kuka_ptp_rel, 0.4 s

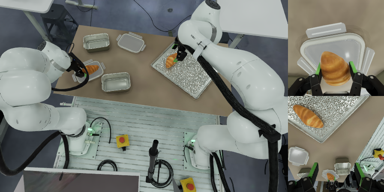R joints 5 -14 18 -123 22 112 98, 430 -143 256, -4 27 -96, -99 -14 1, 83. L joints 9 -13 4 -159 -38 145 -70, 390 438 27, 15 -34 -93, 90 43 -1, 60. Camera -178 -18 1060, 39 2 -92, 11 -99 2

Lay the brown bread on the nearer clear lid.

L: PTP_REL {A1 -0.09, A2 0.00, A3 0.16, A4 -0.12, A5 -0.25, A6 0.15, A7 0.34}
L: GRIP(83.2)
